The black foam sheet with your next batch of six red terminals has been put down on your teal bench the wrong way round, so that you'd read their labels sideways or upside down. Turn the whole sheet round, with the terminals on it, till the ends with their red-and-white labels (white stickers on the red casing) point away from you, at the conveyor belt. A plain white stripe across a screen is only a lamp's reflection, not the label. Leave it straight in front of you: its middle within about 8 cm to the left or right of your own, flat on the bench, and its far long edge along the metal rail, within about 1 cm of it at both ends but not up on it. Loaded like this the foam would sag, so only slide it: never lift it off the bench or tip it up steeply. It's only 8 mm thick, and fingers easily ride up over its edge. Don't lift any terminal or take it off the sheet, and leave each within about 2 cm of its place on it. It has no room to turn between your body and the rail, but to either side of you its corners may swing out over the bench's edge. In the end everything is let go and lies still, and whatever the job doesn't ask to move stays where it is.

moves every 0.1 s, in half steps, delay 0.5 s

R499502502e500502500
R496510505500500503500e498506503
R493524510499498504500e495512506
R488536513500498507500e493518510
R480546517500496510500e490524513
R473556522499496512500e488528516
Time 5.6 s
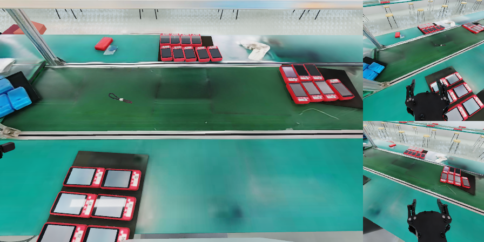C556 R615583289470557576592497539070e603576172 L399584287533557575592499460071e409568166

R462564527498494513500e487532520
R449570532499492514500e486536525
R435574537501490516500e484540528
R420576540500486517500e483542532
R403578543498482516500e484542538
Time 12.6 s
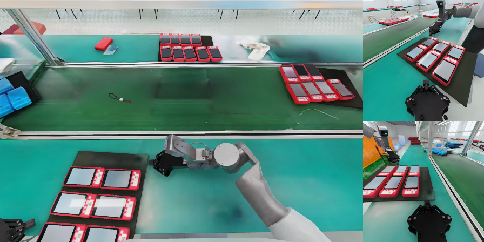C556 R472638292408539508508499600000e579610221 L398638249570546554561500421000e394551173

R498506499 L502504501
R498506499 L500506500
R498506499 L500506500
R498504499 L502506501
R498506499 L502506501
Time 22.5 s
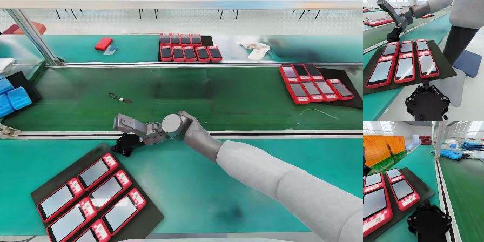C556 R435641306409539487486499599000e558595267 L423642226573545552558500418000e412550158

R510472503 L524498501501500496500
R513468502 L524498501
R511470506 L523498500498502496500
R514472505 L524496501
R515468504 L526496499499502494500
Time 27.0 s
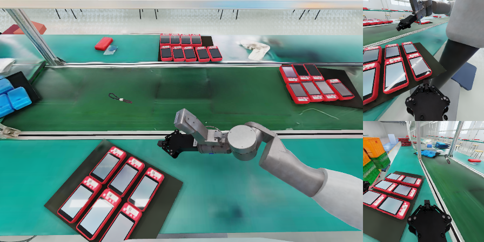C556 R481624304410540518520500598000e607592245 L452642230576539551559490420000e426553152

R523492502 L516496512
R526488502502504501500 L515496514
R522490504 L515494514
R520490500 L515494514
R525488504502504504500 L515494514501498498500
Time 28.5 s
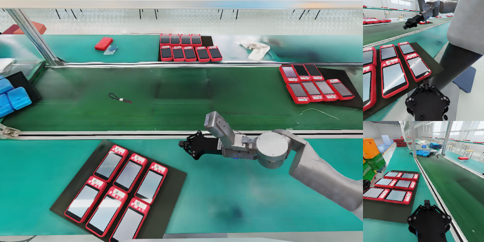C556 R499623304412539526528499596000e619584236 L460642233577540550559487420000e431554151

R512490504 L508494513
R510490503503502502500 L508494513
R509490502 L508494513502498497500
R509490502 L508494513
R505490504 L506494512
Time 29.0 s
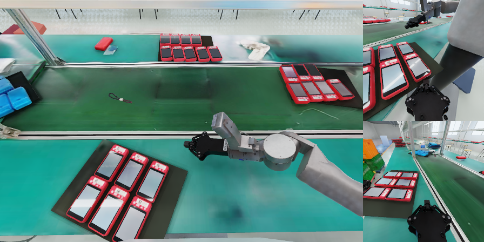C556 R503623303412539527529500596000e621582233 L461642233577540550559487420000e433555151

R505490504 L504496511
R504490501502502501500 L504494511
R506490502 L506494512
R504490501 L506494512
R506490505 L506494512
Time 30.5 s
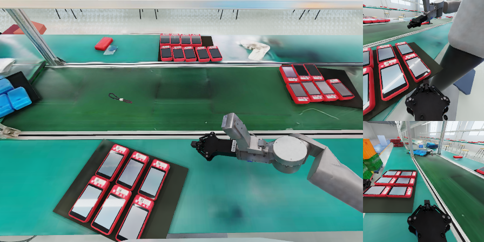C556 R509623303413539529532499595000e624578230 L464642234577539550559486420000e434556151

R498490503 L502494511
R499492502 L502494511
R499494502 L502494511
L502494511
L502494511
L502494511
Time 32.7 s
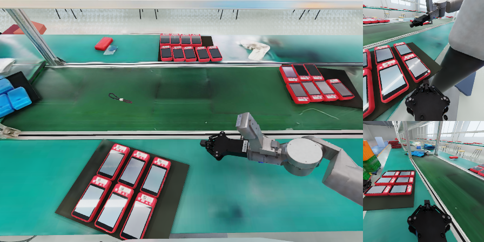C556 R516621304413537533535499594000e629572227 L467642236577539550559486420000e436556150

R524504498500504500500 L513494512
R528504499 L513492512
R527506498 L512492514
R527506500498504499500 L512492514501498498500
R530506500 L512492514
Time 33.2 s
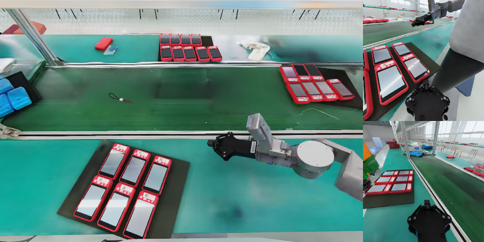C556 R522621304414537535537499593000e631567226 L469642237577540550559486420000e437557150

R526506499 L510492513
R526506499498504499500 L509494514
R528504499 L511494516501500498500
R526506499500504497500 L511494516
R528506499500504497540 L511494516
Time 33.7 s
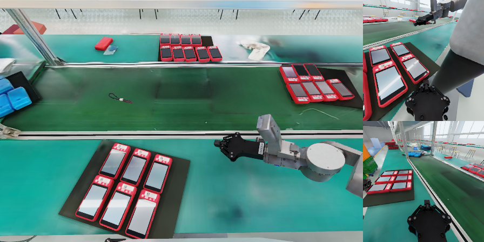C556 R528620304414536537540499592000e633562224 L472642237577540550559485421000e438557150

R530502497500504500540 L511494516
R524504498500504500540 L508492516
R526506499498504499540 L508492516e493504502
R530504497498506499528 L508494516502498497500e490504503
R527506498500504497515 L506494515
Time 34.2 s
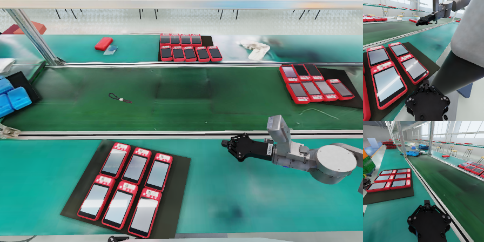C556 R534621304416536539542499591004e635556224 L473642238577540549559484420000e438558150

R526508495498504499500 L506494515
R529506494498504499500 L508494516
R526508495 L508494516
R525506496498504499500 L506494515
R530504497498506499500 L507494518
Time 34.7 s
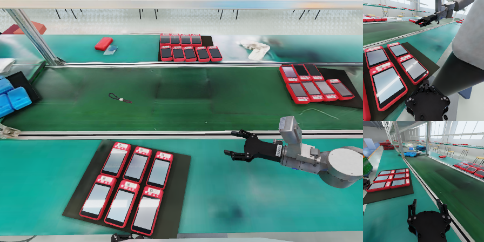C556 R540620304417536543545499589068e636550223 L475642240578540549558484421000e438558151

R528508496497506498500 L507494518
R526508495 L507494518
R529506494498504499500 L507494518501498498500
R525506496 L505494516e492502501
R526506495500504497500 L505494516e490502503
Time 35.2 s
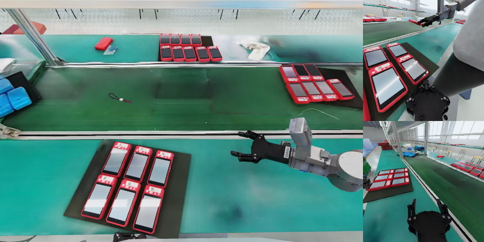C556 R545619303418535545548499588070e637544224 L477642241578539549558483421000e438559151

R531504496500506500500 L505494516
R525508496 L505494516
R525508496497504498500 L504494518
R528504496498504499500 L504494518
R528506496 L504494518501496498500
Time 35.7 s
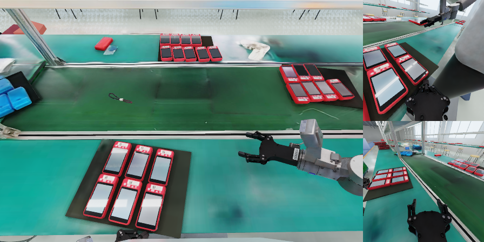C556 R551619302420536547551499586070e637539224 L478642242578539548558482421000e437560151

R529508494498506499500 L504494518
R531506496498506499500 L506494519
R525506494 L504494518
R525506496500504497500 L504494521e493506502
R529504494 L504494521e490504503
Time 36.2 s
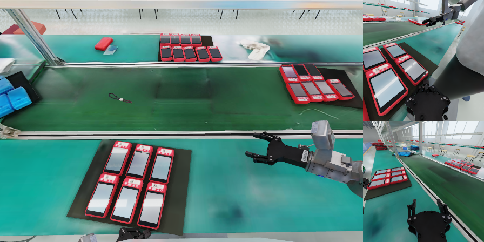C556 R557619302421535550553499585070e637534225 L480642243578539548558482421000e437560151

R528506496498504499500 L504496518
R528506496497504498500 L502496517
R529504494498506499500 L504496518502496501500
R526504495 L502496517
R526506495 L502498517
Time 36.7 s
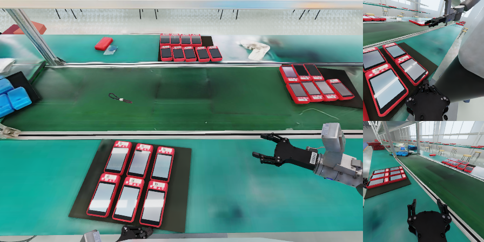C556 R562619301423535553556499583070e636531225 L481641244578539549559481421000e437561152

R531504496498504499500 L502498517503494500500
R528506496 L501498518503494500500
R526506495498504499500 L501498518e493504502
R531504496498506499500 L501498518502494501500e490504503
R526506495 L501500516
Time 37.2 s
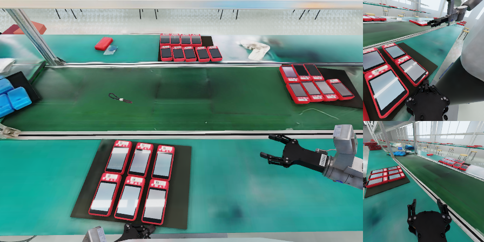C556 R568619301425536556559499581070e636527226 L483641246578539549559481422000e437561152

R526506495498504499500 L501500516
R529504494498504499500 L501500516500494500500
R526504495 L500500517
R526504495498504499500 L500500517
R528504493498506499500 L501500518502494501500
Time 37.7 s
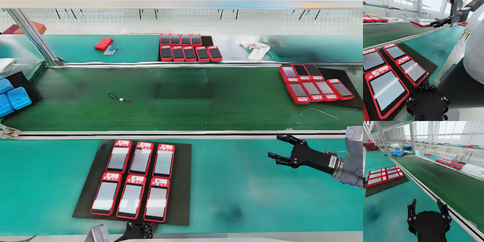C556 R574618301427536558562499578070e635525226 L484641247577539551561482423000e436562152

R526506492 L500500517502494501500
R525504494 L500500517502494501500e490504503
R524504495500504497500 L498500516e485504504
R524504495 L496502515
R519504494 L496502515502496501500
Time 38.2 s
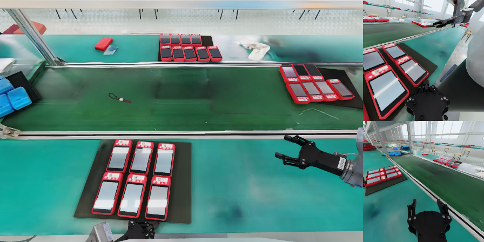C556 R580618300429536560565499576070e635523227 L485641249576539552562481424000e437562152

R519504494498502499500 L498500516
R519504494e501500486 L496500515502494501500
R516504495497504498500e502500484 L496500515502494501500
R514500501 L496500515
R511500498 L495500514e490502503
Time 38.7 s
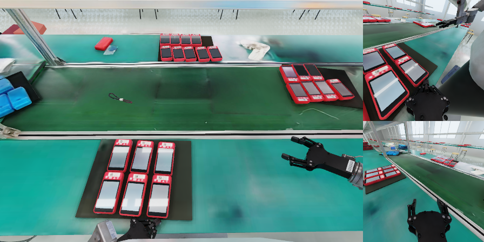C556 R585618299431536562567499575070e635521227 L486641250575539554563481425000e436562152

R512502497 L495500514e488502503
R511502498 L495500514
R510502497 L494500511
R510502497500502500500 L491500508
R510504497e501504488 L491500506
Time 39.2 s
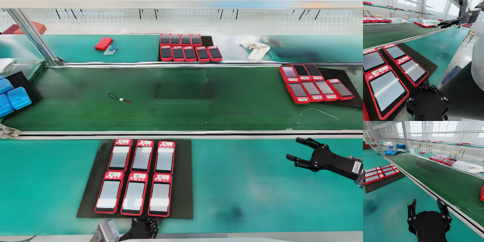C556 R588618299432537563568499573070e635521225 L487641251574538555564481426000e437563152

R510504497e501504486 L491500506
R508502499 L490500503
R510502500 L489498502
R510504497498502499500 L490498500
R510502497 L492498501
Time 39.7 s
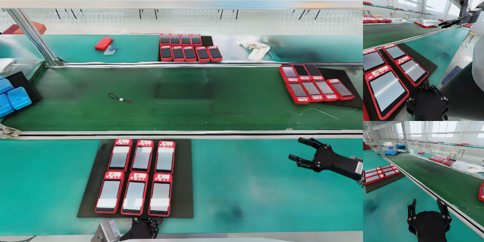C556 R590618298432537564568499573070e635521225 L487641251574538555565481426000e435563152

R510502497 L493498500
R510502497 L493498500
R510504497498502499500 L494498498
R510504497e501502486 L494498501
R507502498e501504486 L494498501
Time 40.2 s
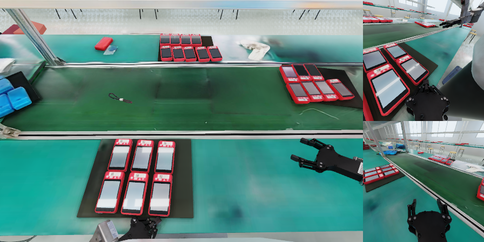C556 R591618298433537564569499572070e635521223 L486641250573539556565482427000e435562152

L496498502
L496498502
R501506496 L495498504
R501506496 L495498504
L498498503
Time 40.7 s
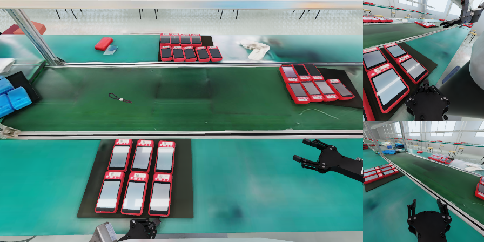C556 R593618298434538565570500572070e635521222 L486641250573539556565482427000e435561152

hold
hold
L488496499
L478492493502504504500
L473492490502506507500
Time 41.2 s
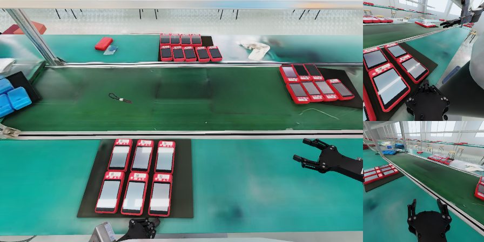C556 R593618298434538565570499572070e635521221 L485641250573539556566482427000e435561152

L473490490501506506500
L480494493500506503500
L479494494502508507500
L474494498504510508500e497498500
L471494498504510508500e500500500
L469494504504508508500
L475492504504508508500
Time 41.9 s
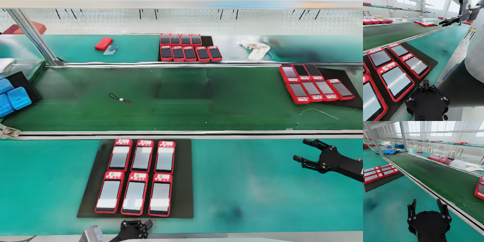C556 R593618298434538565570499572070e635521221 L480639248574540554564485425000e432558152

L474492501504510508500
L474494498504510508500e500504500
L471494498503510510500e506508499
L469492504504510508500
L474494505504508508500
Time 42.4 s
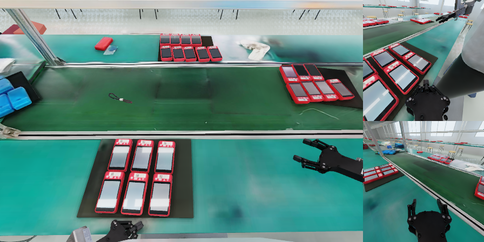C556 R593618298434538565570499572070e635521221 L473638248575544549559491419000e430557152

L472496504501508508500e502510501
L472496501498508509500e504510501
L468496509500506510500
L471496506500508510500
L475496504500506507500
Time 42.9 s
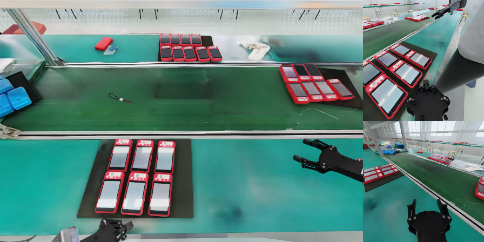C556 R593618298434538565570499572070e635521221 L467637247576547544552497414000e428557153

L474496505498506509500
L474498505496506509500
L471498506496506509500
L471498506498506509500
L474498505498506509500
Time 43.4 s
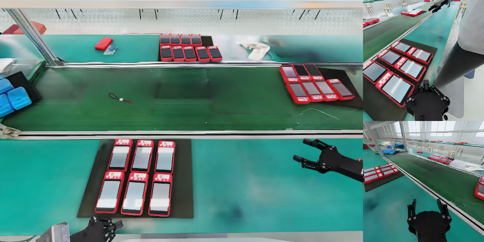C556 R593618298434538565570499572070e635521221 L460636248575554539546500411000e425558154

L474498505496506509500
L472496507496506509500
L471496508498506509500
L471498506497506510500
L474500505496506509500
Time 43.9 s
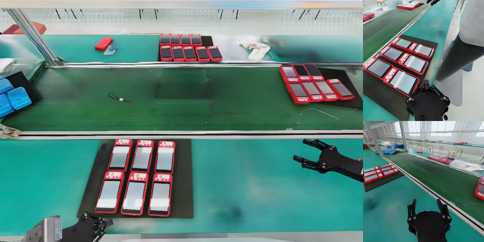C556 R593618298434538565570499572070e635521221 L453635249573560533541501409000e420558156

L474498505497506508500
L472498507498506509500e469488514
L468500506497504510500e469484514
L469500502494506511500
L472500501494506508500
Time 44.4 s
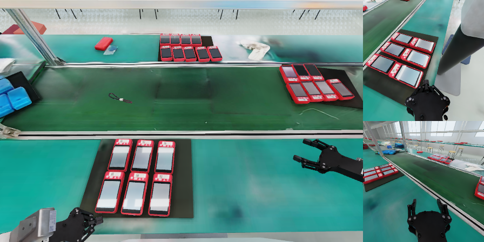C556 R593618298434538565570499572070e635521221 L446635250569567527536500407000e415557158

L474500508496506509500
L475502514496506512500
L476502519498506513500
L476500519499508512500
L483498512500506507500e473490520
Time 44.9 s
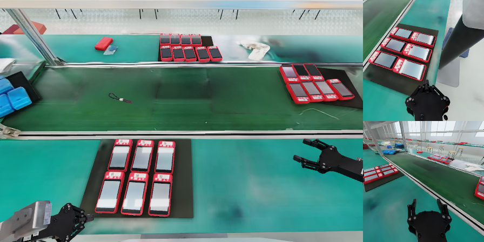C556 R593618298434538565570499572070e635521221 L439634251565573522531501405000e408555162

L485502516498504509500e470490523
L486504519496506512500
L484504525496508512500
L485502526499508512500
L486502525500506510500
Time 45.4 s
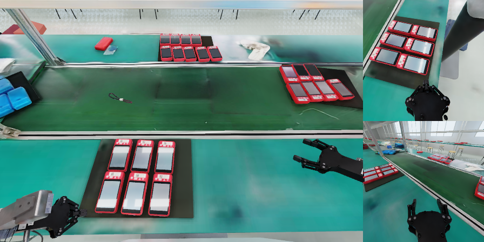C556 R593618298434538565570499572070e635521221 L433634254559579517526501403000e402555166

L486502525497504510500
L484504525497506510500
L485504526499508512500
L484504525498506513500e469484542
L489502522497506510500e471482538
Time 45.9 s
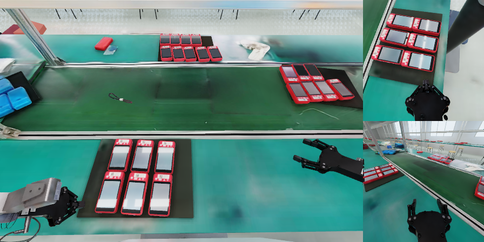C556 R593618298434538565570499572070e635521221 L429635260553584512521501402000e395554174

L487504520497506510500
L485504524497506510500
L484504525498506513500
L484504525498506513500
L489504522497506510500
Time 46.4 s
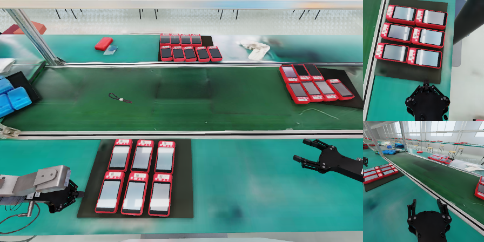C556 R593618298434538565570499572070e635521221 L426635266545589508516501401000e388553183

L489506522499506512500
L490508520499506512500
L491508518499504512500
L491506518500504510500
L492506517498504509500
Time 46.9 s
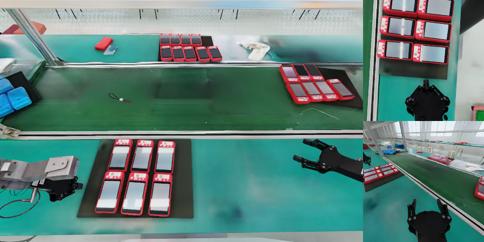C556 R593618298434538565570499572070e635521221 L422636272536593504510500401000e382551192

L492506514498504509500
L494504511500502507500
L496506509500502507500
L494506511500502507500
L494506511
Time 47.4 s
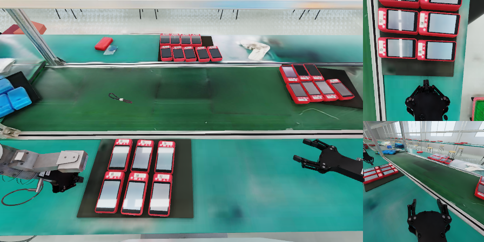C556 R593618298434538565570499572070e635521221 L420637277528596502506501400000e379548201

L494504508499502504500
L495504506499502504500
L497504508499502504500
L495504506499500504500
L496504505499500504500
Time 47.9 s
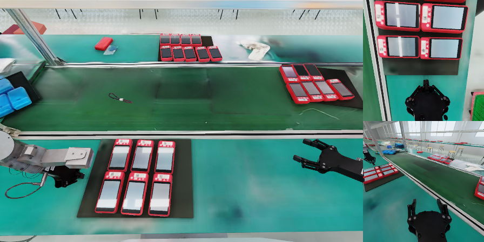C556 R593618298434538565570499572070e635521221 L419638280522598501504501400000e377546207

L496504505499500504500
L496504505499502504500
L496504505499502504500
L496504505
L495504506499500504500
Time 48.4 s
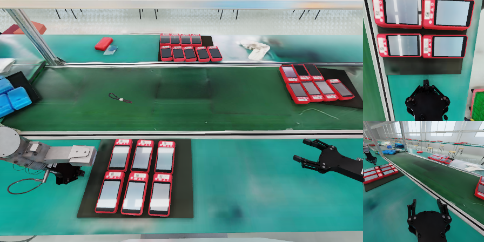C556 R593618298434538565570499572070e635521221 L419639282519598501502500400000e377545211

L495504506499500504500
L498504506499502504500
L498504503
hold
hold
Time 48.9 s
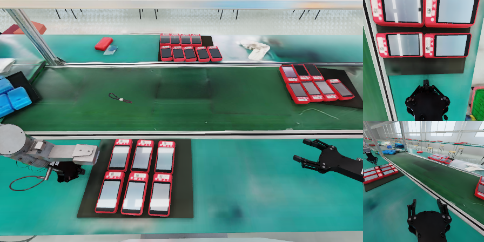C556 R593618298434538565570499572070e635521221 L418640284516599500501500400000e376544214

hold
hold
hold
hold
hold
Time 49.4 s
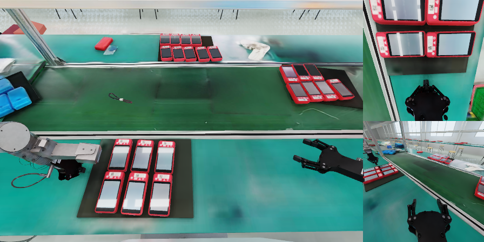C556 R593618298434538565570499572070e635521221 L418640285513599500500500400000e376542218

L504506498501500506500
L508514499500500510500
L518514496500502507500
L521512496499502504500
L516506495
L511502496
L507500498
L508500496
L509500494
L509500492
